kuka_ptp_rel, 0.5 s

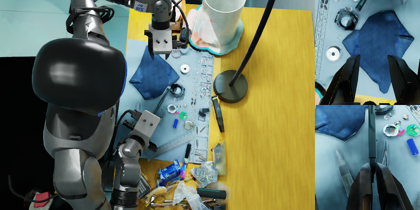R joints -34 -44 63 -49 63 45 -32, 128 30 54, 25 69 -67, 90 -43 -10, 6. L joints 38 83 42 -28 -25 16 -73, 148 219 105, 1 -47 -88, -99 -9 4, 33. Camera 165 -155 915, -2 27 -96, 100 6 0

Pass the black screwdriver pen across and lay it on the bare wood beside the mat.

R: PTP_REL {A1 -7.04, A2 8.82, A3 0.72, A4 3.48, A5 4.13, A6 6.12, A7 -3.13}
R: GRIP(0.0)
L: PTP_REL {A1 -0.94, A2 4.18, A3 -3.74, A4 -0.16, A5 1.46, A6 -3.49, A7 1.35}
L: GRIP(29.5)
